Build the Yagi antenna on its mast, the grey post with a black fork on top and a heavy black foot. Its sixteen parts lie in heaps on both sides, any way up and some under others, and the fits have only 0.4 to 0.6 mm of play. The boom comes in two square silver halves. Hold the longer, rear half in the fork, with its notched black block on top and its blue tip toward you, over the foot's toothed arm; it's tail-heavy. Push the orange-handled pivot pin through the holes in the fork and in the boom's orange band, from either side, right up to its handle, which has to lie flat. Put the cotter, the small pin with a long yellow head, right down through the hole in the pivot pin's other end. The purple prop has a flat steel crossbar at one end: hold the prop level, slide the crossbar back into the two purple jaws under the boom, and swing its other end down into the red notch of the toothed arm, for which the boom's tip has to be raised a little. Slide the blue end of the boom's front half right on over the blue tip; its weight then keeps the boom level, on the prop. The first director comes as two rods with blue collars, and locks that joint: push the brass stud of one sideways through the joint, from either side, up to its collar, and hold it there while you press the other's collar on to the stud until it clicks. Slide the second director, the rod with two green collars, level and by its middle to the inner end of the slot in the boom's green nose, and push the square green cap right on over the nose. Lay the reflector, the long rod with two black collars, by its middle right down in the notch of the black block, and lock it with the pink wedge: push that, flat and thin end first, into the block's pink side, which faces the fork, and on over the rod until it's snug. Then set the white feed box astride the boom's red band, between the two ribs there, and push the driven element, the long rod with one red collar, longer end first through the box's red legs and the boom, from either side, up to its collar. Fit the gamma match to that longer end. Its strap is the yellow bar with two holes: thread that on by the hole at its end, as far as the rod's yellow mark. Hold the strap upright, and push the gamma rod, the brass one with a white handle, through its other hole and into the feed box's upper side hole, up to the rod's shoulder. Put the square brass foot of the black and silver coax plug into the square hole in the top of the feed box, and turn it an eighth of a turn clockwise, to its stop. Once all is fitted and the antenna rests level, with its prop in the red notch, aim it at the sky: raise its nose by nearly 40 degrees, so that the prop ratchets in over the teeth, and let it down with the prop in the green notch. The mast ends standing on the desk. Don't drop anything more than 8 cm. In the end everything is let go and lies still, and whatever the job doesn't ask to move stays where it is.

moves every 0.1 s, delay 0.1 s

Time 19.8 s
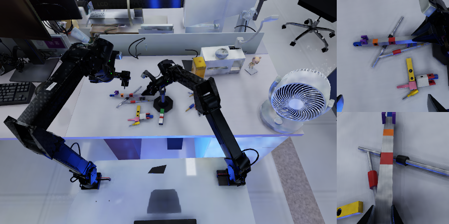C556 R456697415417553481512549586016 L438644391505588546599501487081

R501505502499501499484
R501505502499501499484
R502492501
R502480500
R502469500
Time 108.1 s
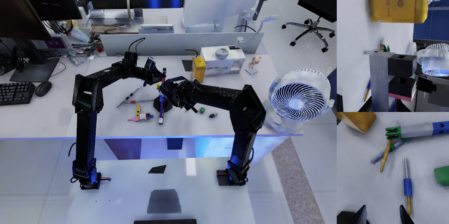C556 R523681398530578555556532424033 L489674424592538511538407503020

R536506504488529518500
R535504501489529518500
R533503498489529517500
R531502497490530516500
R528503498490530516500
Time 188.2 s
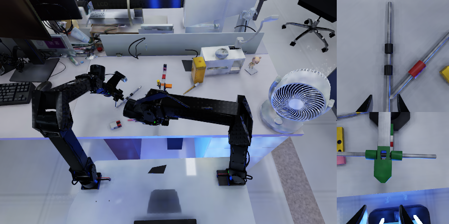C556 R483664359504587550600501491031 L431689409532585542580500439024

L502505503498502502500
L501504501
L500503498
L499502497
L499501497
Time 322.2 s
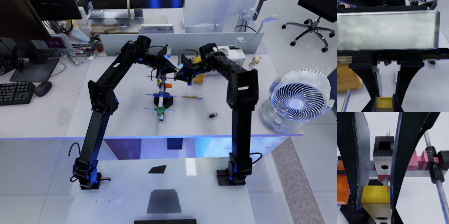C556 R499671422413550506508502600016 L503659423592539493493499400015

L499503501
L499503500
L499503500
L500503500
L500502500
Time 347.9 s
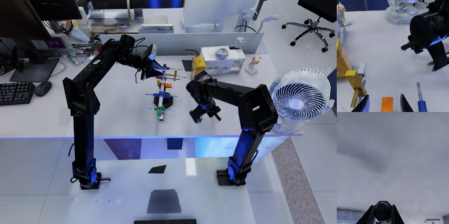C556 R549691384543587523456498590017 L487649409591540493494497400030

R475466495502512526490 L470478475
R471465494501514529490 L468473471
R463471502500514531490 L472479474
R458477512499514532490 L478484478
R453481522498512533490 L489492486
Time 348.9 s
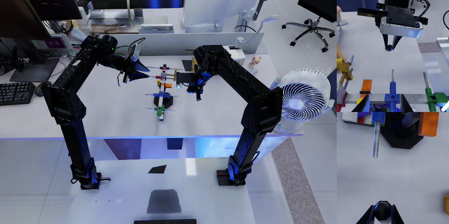C556 R512663398459589518503481598017 L473639397591540494494498400030

R458463530495503534490 L500497498
R459462532494501534490 L500498499
R460473538494499531490
R461482543494498529490
R467493541494497525490
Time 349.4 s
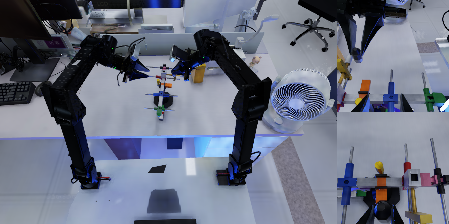C556 R494650414423562512512495599017 L473639397591540494494498400030

R473497535495496522490
R483503520497497514490
R490509509499498508490
R495505503500498505490
R497501502500498504490
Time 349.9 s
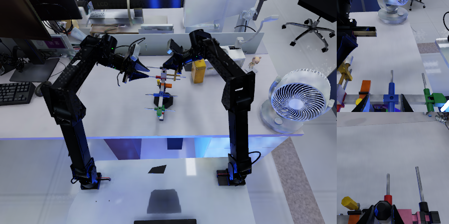C556 R487653423413549507509502600017 L473639397591540494494498400030

R498498500500499503490
R498498501
R499498501
R499496500
R499497500
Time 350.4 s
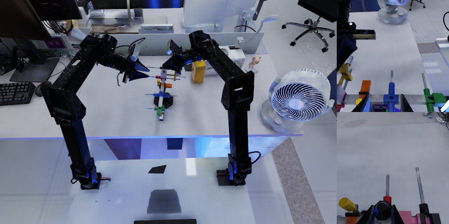C556 R486653424412547507509502600017 L473639397591540494494498400030

hold
hold
hold
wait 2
R501502499
R501503499500499501490
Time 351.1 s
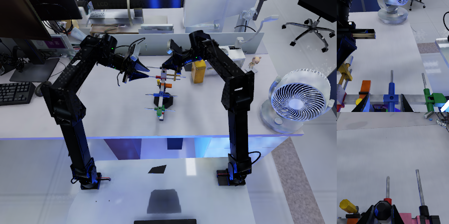C556 R486653424412546506508502600017 L473639397591540494494498400030

R501502499
hold
hold
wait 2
R499500499
hold
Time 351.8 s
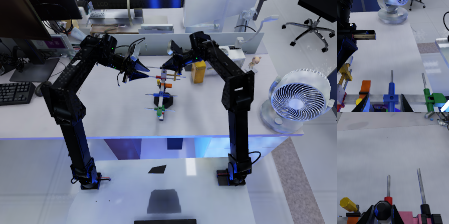C556 R486654423411546506508503600017 L473639397591540494494498400030

R499501499
hold
R499501499
hold
R499500499
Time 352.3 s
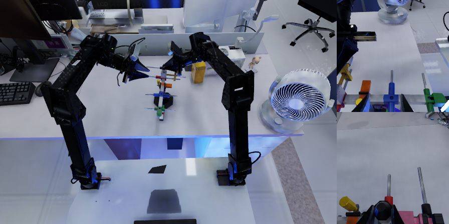C556 R486654423411546506508503600017 L473639397591540494494498400030

R499500500
R499501500
hold
R499502500
R499503499
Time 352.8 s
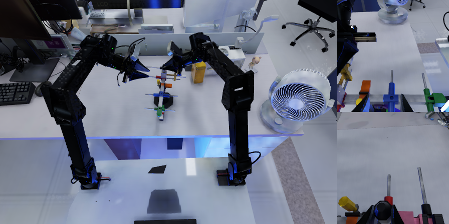C556 R486655423411545506508503600017 L473639397591540494494498400030

R499503499
R500502500
R499501500
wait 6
R500501501499499499490
R499502501498499498490
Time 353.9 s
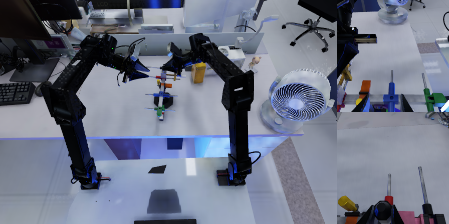C556 R486655423411546505508503600017 L473639397591540494494498400030

R499504500
R500506500
R500505500
R500505500
R500505500498505500490
R500505500498510500490
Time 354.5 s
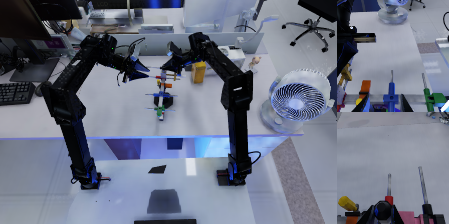C556 R486656423412547505508504600017 L473639397591540494494498400030

R500500502499513500490
R500500502498514499490
R500501503498514500490
R500501502498514500490
R500501503498514500490
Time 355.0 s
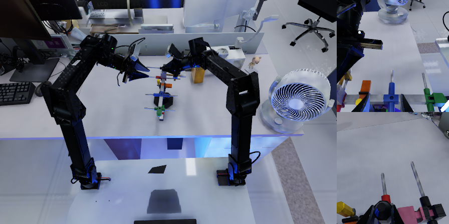C556 R486656423415547523528504596017 L473639397591540494494498400030

R500501502498514500490
R500501502498515500490
R500501502498515500490
R500501502498514500490
R501500502498514501490
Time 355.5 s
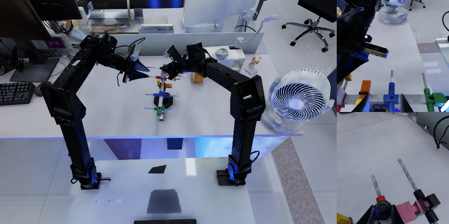C556 R486656424422548540548505588017 L473639397591540494494498400030

R501501502498514501490
R501501502498514501490
R501501502498514500490
R501501502498514500490
R501501502499514500490
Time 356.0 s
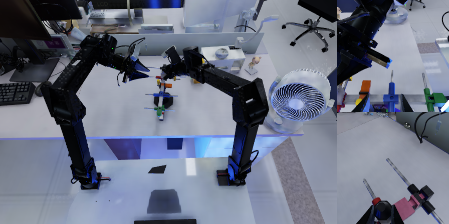C556 R486656424432548555565506576017 L473639397591540494494498400030

R501501502499514501490
R501501502499514501490
R501501502499514501490
R501500501499510500490
R501500501499505500490
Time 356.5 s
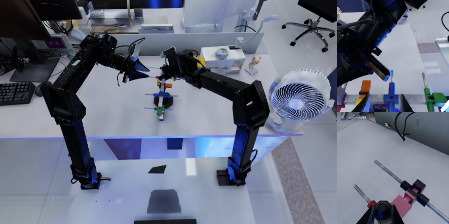C556 R487656424444548567579506562017 L473639397591540494494498400030

hold
hold
hold
R500501501499500500516
R500501501499500500516
R500501501500500500514
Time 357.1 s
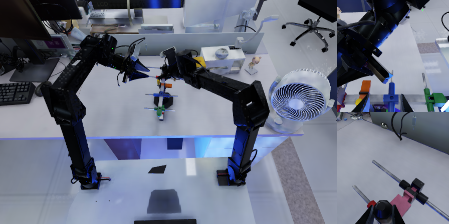C556 R487657424444549567579507561029 L473639397591540494494498400030

hold
R501499502
hold
hold
L487506504500497500500
L474512508501493499500
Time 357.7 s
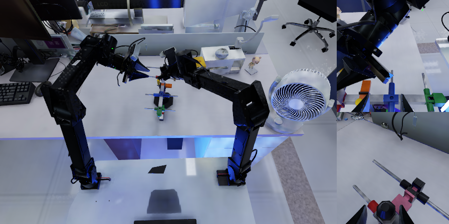C556 R487656424444548567579507561031 L472639397591540494495497400030

R507495493 L458517513501489498500
R512490485 L453517515503488497500
R511484479506492496500 L453517514503488497500
R507483479512484492500 L456517512503489497500
R501487481518478489500 L466511509503492497500
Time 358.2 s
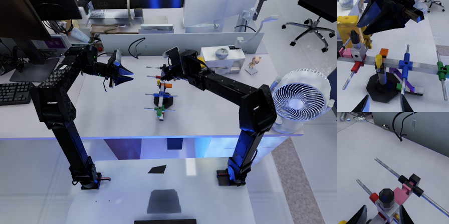C556 R491652419441546566574500567031 L450649403592537512515497401030

R497487484522476488500 L474508508503494498500
R495486485525475488500 L487503504502497498500
R495485484526475488500 L496502501
R496485484527476488500
R496486483528477489500
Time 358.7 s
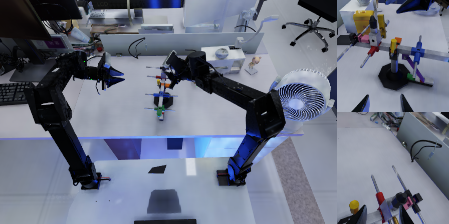C556 R489646412425536556543462582031 L443651404592535519520499402030

R497486482529478490500
R498487481529478490500
R499486480530479491500
R499487479531480491500
R500488478532481492500
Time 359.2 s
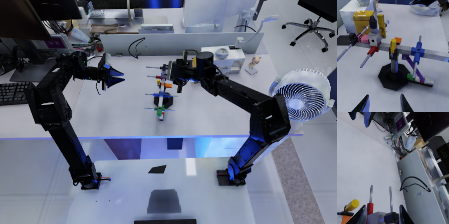C556 R489641405414525545513427567031 L443651404592535518520499402030

R501489477532481493500
R502501473525480498500
R502512469518479501500
R503528471496484506500
R503537475479489508500
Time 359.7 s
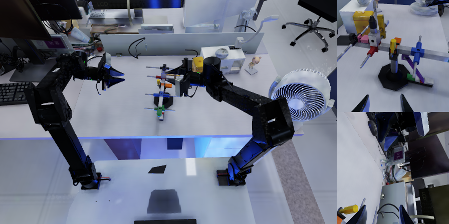C556 R490643393404513523496407537031 L444651404592535518520499402030

R503545476470492509500
R503546476470492509500
R499538484492492507500
R496529493514494505500
R494520498530496504500
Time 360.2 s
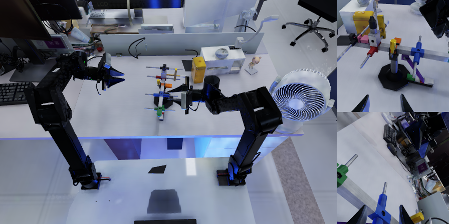C556 R491662385401509510499420561031 L444651404592535518520499402030

R494516498535497503500
R495513497535498502500
R496513495532499502500
R497511494527500502500
R498509494522500502500
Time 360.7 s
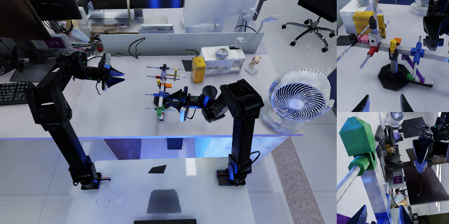C556 R489670384400498508503401512031 L444651404592535518520499402030

R500504497513500501500
R500502498505500500500
R500501499
R500502499
R500502499
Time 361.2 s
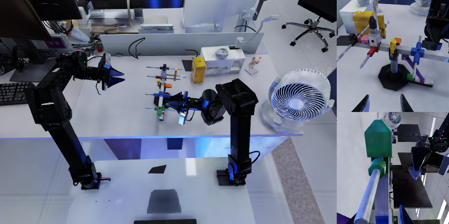C556 R489670383400495507505400499031 L444651404592535518520499402030

R500502499
R500502499
R500502499
hold
hold
hold
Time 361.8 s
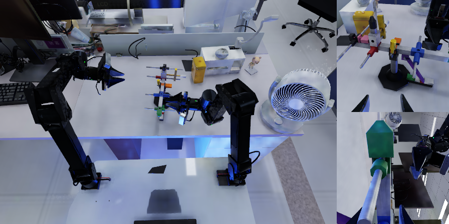C556 R489671383400496508504400500031 L444651404592535518520499402030

R495500500
R490500500
R487500502
R487500504
R487501504
R487501504
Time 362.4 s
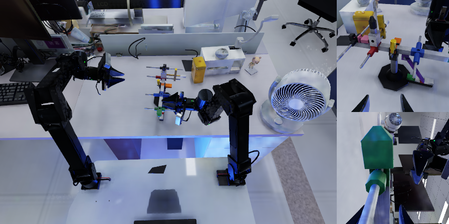C556 R483671383400496506504400500031 L444651404592535518520499402030

R492502504
R497502503
R500501503500502500481
R500500502500502500481
R500501502500501500488
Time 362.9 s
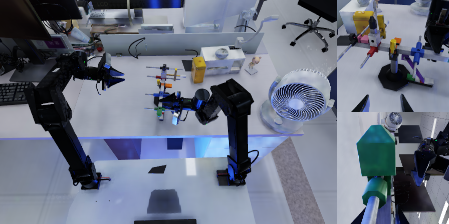C556 R481671383400496507504400500016 L444651404592535518520499402030

hold
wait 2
R500495501495501500507
R500490501489501501500
R501487502485501501500
R501486503484501502500
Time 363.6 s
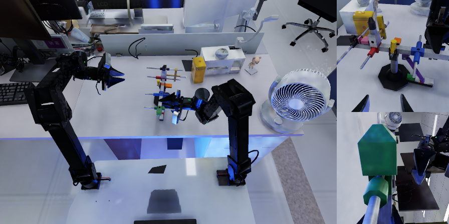C556 R481669384400496508504401510016 L444651404592535518520499402030

R501486504484500502500
R501486504484500502500
R501486504484500501500
R501486504484500501500
R501486505484500502500
